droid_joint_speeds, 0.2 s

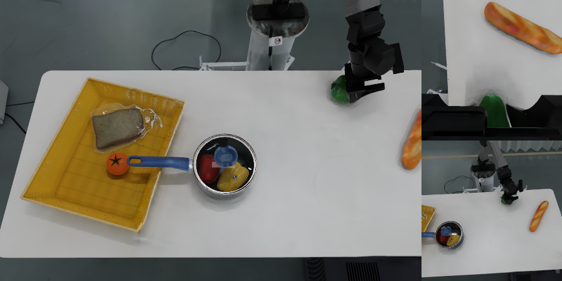R joints 20 113 79 -34 -21 -54, 389 172 21, 19 46 -87, 97 -22 10, 74. Camera 904 -319 853, -40 3 -91, 6 100 0

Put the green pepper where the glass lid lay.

[0.02, -0.01, 0.00, 0.00, 0.00, 0.00, 0.03]
